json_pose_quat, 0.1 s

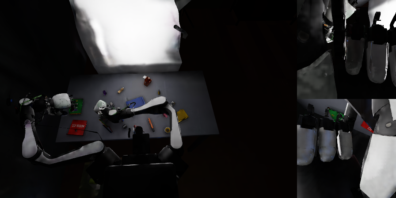R 321 239 94, -19 17 -97, -68 -73 0, 29, tips 40 101 70, 42 46 77, 24 76 9, 40 74 -4, 55 73 -17. L 285 446 228, -43 -24 -87, 49 -87 0, 20, tips 33 -94 72, 32 -47 74, 19 -71 12, 33 -72 -1, 47 -71 -13. Camera -169 -33 1194, 48 -3 -88, -4 -100 1
{"right": {"position": [0.321, 0.239, 0.094], "rotation": [0.047, -0.923, 0.362, 0.120], "gripper": 0.029, "thumb": [0.040, 0.101, 0.070], "index": [0.042, 0.046, 0.077], "middle": [0.024, 0.076, 0.009], "ring": [0.040, 0.074, -0.004], "little": [0.055, 0.073, -0.017]}, "left": {"position": [0.285, 0.446, 0.228], "rotation": [0.065, 0.935, 0.246, -0.246], "gripper": 0.020, "thumb": [0.033, -0.094, 0.072], "index": [0.032, -0.047, 0.074], "middle": [0.019, -0.071, 0.012], "ring": [0.033, -0.072, -0.001], "little": [0.047, -0.071, -0.013]}}

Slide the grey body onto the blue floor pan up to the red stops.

{"right": {"position": [0.318, 0.241, 0.091], "rotation": [0.047, -0.923, 0.361, 0.121], "gripper": 0.016, "thumb": [0.040, 0.099, 0.070], "index": [0.042, 0.047, 0.076]}, "left": {"gripper": 0.026, "index": [0.032, -0.048, 0.073]}}
